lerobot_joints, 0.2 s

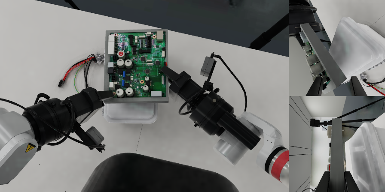R joints -55 -42 82 -75 -51 -36 2, 399 8 213, 45 89 -9, -4 -8 -100, 22. L joints 7 36 -9 -128 -128 -41 30, 299 143 216, 47 -65 -60, -42 43 -80, 43. Camera 178 9 1075, 17 4 -98, 24 -97 0
{"right_j1.pos": -54.7, "right_j2.pos": -42.2, "right_j3.pos": 81.7, "right_j4.pos": -74.6, "right_j5.pos": -51.4, "right_j6.pos": -36.2, "right_j7.pos": 2.2, "right_grip.pos": 26, "left_j1.pos": 6.7, "left_j2.pos": 36.2, "left_j3.pos": -9.3, "left_j4.pos": -127.8, "left_j5.pos": -128.0, "left_j6.pos": -40.9, "left_j7.pos": 30.5, "left_grip.pos": 51}

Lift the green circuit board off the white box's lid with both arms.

{"right_j1.pos": -54.7, "right_j2.pos": -42.1, "right_j3.pos": 81.5, "right_j4.pos": -74.6, "right_j5.pos": -51.3, "right_j6.pos": -36.4, "right_j7.pos": 2.0, "right_grip.pos": 0, "left_j1.pos": 8.0, "left_j2.pos": 37.0, "left_j3.pos": -10.2, "left_j4.pos": -126.0, "left_j5.pos": -123.3, "left_j6.pos": -34.8, "left_j7.pos": 35.6, "left_grip.pos": 51}
